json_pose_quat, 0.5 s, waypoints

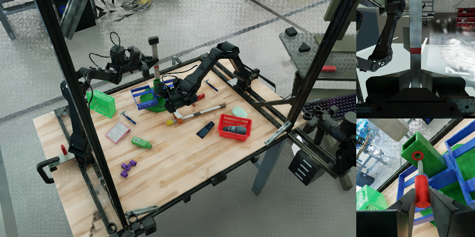R 102 -6 121, 91 20 -36, -12 -70 -70, 15. L 183 -20 267, -18 -98 2, 98 -18 0, 14. Camera -791 462 1036, 57 -36 -74, -53 -85 0
{"right": {"position": [0.102, -0.006, 0.121], "rotation": [0.287, -0.785, 0.255, -0.486], "gripper": 0.015}, "left": {"position": [0.183, -0.020, 0.267], "rotation": [0.458, 0.535, 0.449, -0.549], "gripper": 0.014}}

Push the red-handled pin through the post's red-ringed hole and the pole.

{"right": {"position": [0.103, -0.008, 0.121], "rotation": [0.288, -0.784, 0.260, -0.484], "gripper": 0.000}, "left": {"position": [0.182, -0.018, 0.268], "rotation": [0.456, 0.541, 0.451, -0.544], "gripper": 0.000}}
